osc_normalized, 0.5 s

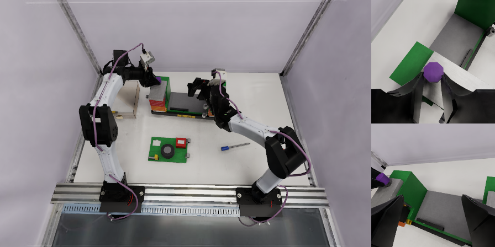R 439 -33 244, 94 32 -9, 27 -89 -37, 89. L 497 168 212, 39 -83 -40, -89 -45 7, 26. Camera -173 12 956, 50 1 -87, 2 -100 -1

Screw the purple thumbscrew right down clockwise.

[0.000, 0.000, 0.000, 0.000, 0.000, 0.000, -1.00, 0.001, 0.001, 0.003, -0.003, -0.003, 0.018, 1.00]
